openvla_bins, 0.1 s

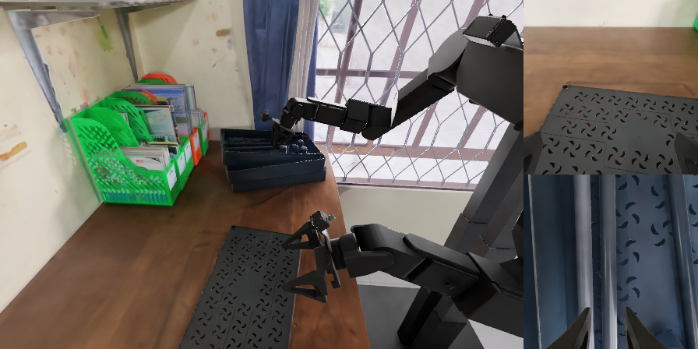R 50 -118 1102, -46 80 39, -16 -51 84, 25. L 51 178 545, -93 28 24, 6 -53 85, 99. Camera 663, 0 -83 -55

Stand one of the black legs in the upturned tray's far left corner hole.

127 130 130 128 128 128 67 128 128 128 128 128 128 253
